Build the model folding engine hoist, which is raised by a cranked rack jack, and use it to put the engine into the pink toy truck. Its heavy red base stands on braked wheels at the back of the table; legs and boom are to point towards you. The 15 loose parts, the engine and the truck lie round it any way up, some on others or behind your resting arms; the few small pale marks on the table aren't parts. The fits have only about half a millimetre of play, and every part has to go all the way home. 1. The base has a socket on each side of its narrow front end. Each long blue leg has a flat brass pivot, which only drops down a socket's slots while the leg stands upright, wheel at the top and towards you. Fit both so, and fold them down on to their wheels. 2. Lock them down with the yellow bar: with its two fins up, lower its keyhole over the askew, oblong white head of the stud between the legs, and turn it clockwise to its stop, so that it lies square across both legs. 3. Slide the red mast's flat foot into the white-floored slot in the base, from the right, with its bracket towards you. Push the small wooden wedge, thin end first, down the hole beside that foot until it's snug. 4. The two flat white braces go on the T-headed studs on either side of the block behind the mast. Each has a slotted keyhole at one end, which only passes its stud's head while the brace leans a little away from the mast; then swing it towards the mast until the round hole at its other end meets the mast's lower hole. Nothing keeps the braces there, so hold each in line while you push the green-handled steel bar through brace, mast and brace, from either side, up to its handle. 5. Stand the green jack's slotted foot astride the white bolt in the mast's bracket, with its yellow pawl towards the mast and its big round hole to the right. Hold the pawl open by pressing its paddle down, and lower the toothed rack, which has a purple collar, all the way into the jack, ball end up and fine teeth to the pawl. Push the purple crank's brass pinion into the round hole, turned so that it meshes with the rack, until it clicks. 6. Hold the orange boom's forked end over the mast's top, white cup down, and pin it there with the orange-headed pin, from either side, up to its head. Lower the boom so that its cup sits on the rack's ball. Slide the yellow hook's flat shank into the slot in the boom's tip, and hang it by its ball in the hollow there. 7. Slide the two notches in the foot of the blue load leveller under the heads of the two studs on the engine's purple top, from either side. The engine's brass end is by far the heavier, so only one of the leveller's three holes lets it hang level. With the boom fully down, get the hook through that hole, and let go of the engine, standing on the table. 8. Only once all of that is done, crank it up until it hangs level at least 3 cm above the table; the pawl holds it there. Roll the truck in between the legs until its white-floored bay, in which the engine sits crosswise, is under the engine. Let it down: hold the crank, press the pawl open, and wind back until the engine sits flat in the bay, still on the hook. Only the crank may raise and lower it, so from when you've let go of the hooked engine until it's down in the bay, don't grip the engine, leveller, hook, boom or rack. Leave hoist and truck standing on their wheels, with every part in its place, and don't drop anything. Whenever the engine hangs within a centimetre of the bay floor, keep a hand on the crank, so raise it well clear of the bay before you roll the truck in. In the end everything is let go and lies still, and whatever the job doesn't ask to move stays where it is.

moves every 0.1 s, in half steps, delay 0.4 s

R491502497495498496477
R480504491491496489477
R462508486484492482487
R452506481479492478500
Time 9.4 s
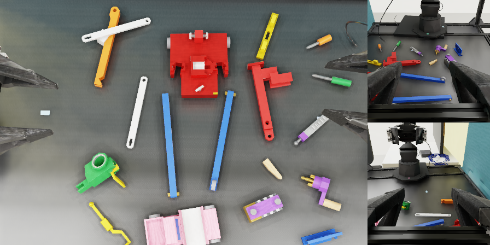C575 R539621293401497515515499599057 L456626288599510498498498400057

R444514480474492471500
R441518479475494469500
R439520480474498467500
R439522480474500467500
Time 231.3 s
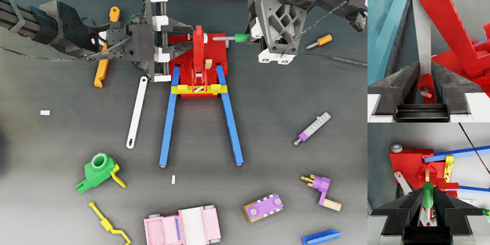C575 R523659328475597499503500400010 L505680340596522516502550413012

hold
hold
hold
hold
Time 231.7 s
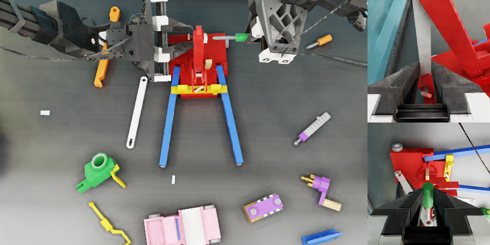C575 R523659328475597499503500400010 L505680340596522516502550413012

R498500501
R497502499
R496500501
R496500501
R494498502
R493502500
R494504499
R493506497
R493506497
R494506499
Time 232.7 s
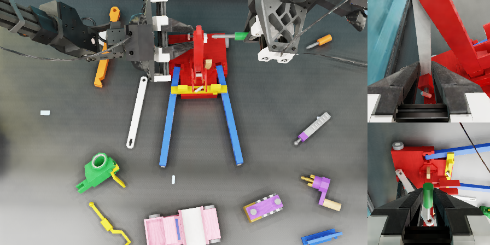C575 R523658329474597500502500400010 L505680340596522516502550413012

R496508501
R496506498
R496506498
R494506499
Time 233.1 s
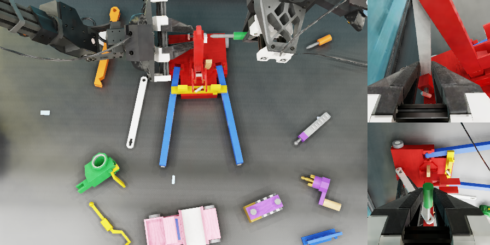C575 R522658328474597500502500400010 L505680340596522516502550413012

R496506498
R497502499
R498502497
R496502501
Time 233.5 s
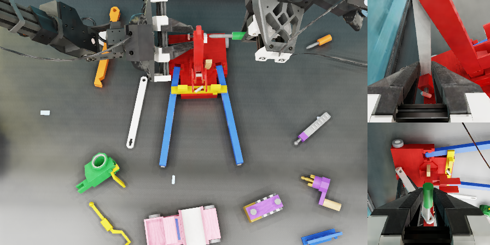C575 R521658328474597500503500400010 L505680340596522516502550413012

R497502499
R497500499
hold
hold
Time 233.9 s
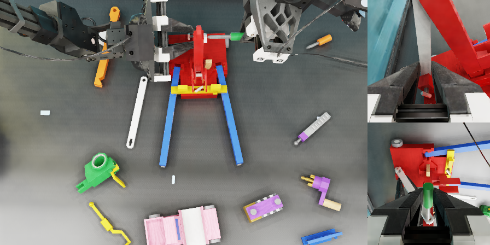C575 R521658328475597499503500400010 L505680340596522516502550413012

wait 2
R496500501
R491500501501502502490
R490500499
R491500501
R489498502
R491498504
R491498504
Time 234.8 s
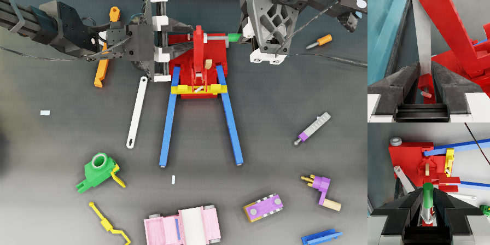C575 R520659328475597499502500400010 L505680340596522516502550413012

R491498504
R491498504
R491498501
R491498501
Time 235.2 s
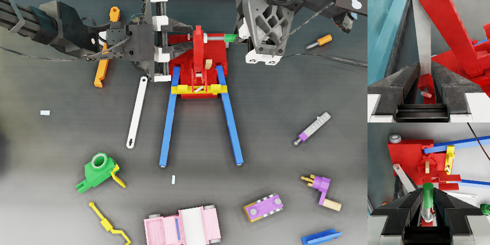C575 R518659328475597500502500400010 L505680340596522516502550413012

R492498503
R492498503
R492498503
R497498502
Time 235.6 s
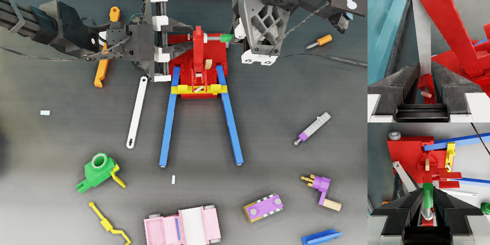C575 R517659328474597500502500400010 L505680340596522516502550413012

R497498502
R499498503
hold
hold
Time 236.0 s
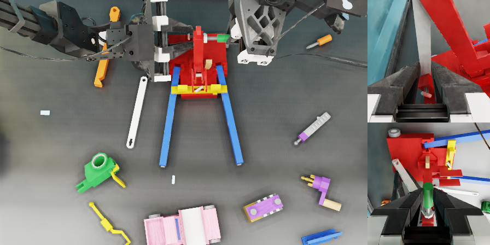C575 R515659328474597500502500400010 L505680340596522516502550413012

R501498502500500500514 L500502500500502500514
R500498500500500500509 L500500500502502499509
R501498502500500500506 L500500500500500500506
L499508503
L498510501
L498510501
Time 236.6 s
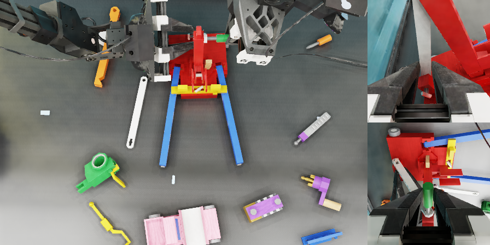C575 R515659328474597500502500400016 L505679340596522515502550413017

L498508501
L500506500
L500506500
L500504500
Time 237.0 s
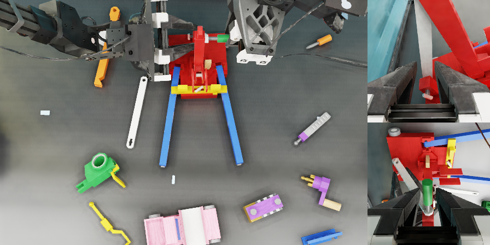C575 R515659328474597500502500400019 L505679340596522515502550414021

L500504500
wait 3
R504480502 L481500496
R509462503 L460498493
R533450507497496507500 L454494492492496505500
R554446510495494510500 L460486493484492508500
R550462510494496509500 L472488494484492508500
R557478503492492510500 L482492495482490509500
R568484498491488515500 L490494495479488511500
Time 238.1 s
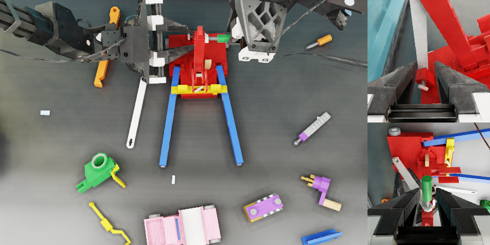C575 R516655328475597499503500400019 L502680339596524515502549413021

R575484498491488520500 L491496494477486513500
R581484500492490524500 L492496488474484512500
R582486490494488528500 L492494484471482514500
R554494491496494519500 L496494486478488510500
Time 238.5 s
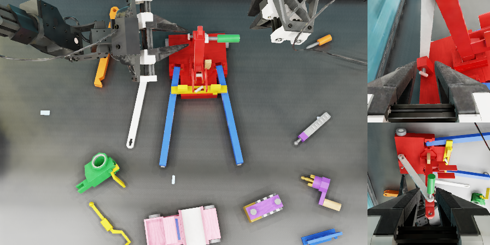C575 R525648330468595495510498400019 L497680340593531519505540408021

R541500490497498517500 L495494484478488510500
R533502485498494516500 L490496485473482513500
R525504491498498511500 L488496482469478515500
R513508494496500505500 L489494479469476515500
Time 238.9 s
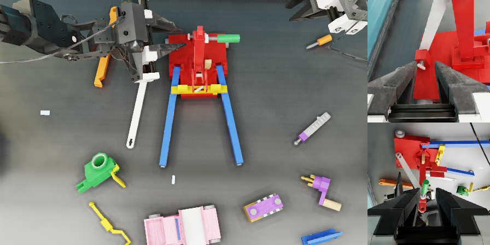C575 R539643331455589491518499402019 L496680339588541523513526404021

R503514493 L489498479468476516500
R501512494 L491494479468476514500
R501512494 L490496478468476514500
R501512494 L492498477471474514500
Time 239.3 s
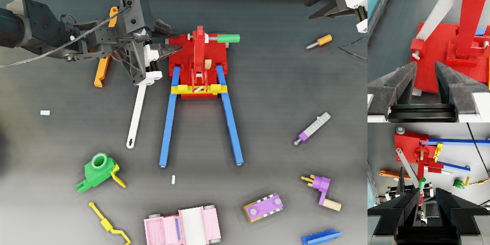C575 R544642330448585491520502402019 L494681338581553525523510403021

R502510496 L492498477472474516500
R501506497 L491500472471474514500
R499506498 L490498471471472514500
R500506500 L490498473472470516500
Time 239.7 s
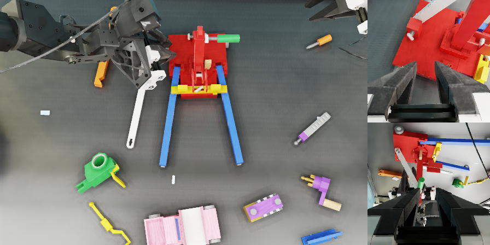C575 R544642330447584490521502402019 L491683335570567526539494408021

L488500467479476519500
L488498467479478519500
L487494465479476519500
L484498465477472520500
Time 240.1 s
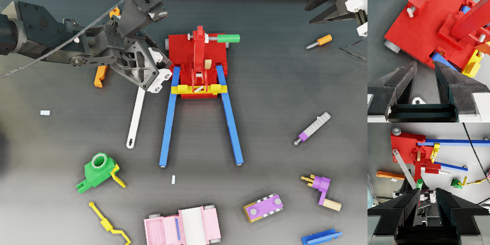C575 R544643329447584489521500402019 L488685331558578523558481421021

L485494462477472520500
L484494458477472520500
L483494456478472521500
L484490453480472520500
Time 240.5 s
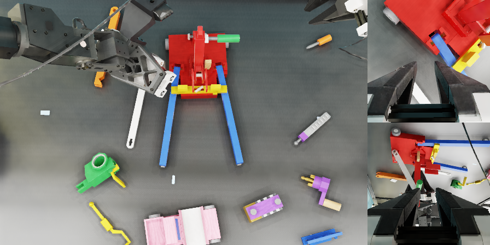C575 R544643329448584489521500402019 L484687325543588519573479435021

L481490453481472522500
L478490455482474524500
L485492469489484517500
L490490473493488514500
